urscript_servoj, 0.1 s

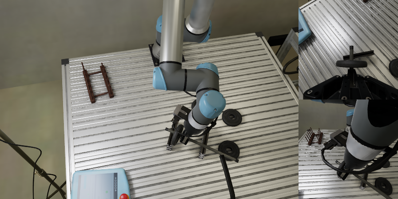R joints 74 -71 97 -111 -101 -66, 568 -79 132, -13 -16 -98, -76 66 0, 11. Camera 997 -316 1126, -53 12 -84, 22 98 0
servoj([1.2829, -1.2348, 1.6951, -1.9406, -1.7545, -1.1463])
rq_move(222)

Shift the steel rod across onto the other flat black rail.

servoj([1.2719, -1.2121, 1.6535, -1.8632, -1.7217, -0.8598])
rq_move(255)
